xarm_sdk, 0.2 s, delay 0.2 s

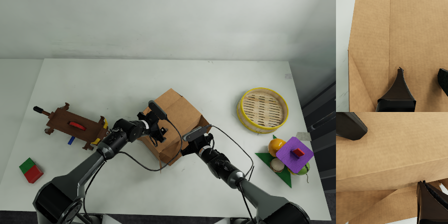R 345 -89 101, 66 40 -63, 52 -85 0, 0. L 369 29 157, 39 -42 -82, -74 -67 -1, 54. Camera 62 -21 943, 42 2 -91, 2 -100 -2
right.set_servo_cartesian([344.6, -88.6, 101.0, -179.9, -50.6, 31.2])
right.set_gripper_position(0)
left.set_servo_cartesian([369.0, 28.8, 157.5, -179.2, -35.0, -48.2])
left.set_gripper_position(458)

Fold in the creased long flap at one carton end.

right.set_servo_cartesian([344.0, -89.8, 100.3, -179.8, -51.3, 31.5])
left.set_servo_cartesian([364.1, 32.3, 146.5, -180.1, -32.9, -47.3])
left.set_gripper_position(459)
